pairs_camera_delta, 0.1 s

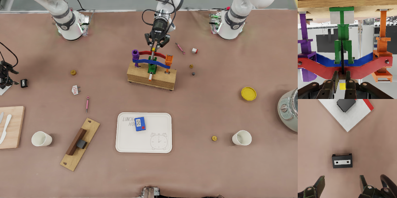R -773 -124 1090, 27 25 93, -26 -91 32, 63. L 26 -249 943, -23 92 -32, 97 21 -9, 14. Camera 1050, -2 -33 -94

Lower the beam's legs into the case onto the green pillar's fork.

R: rotation rx=+0.0 ry=+0.0 rz=-0.1 grip=+1 | L: position x=+2 y=-1 z=-1 rotation rx=-0.4 ry=+0.0 rz=+0.0 grip=-14
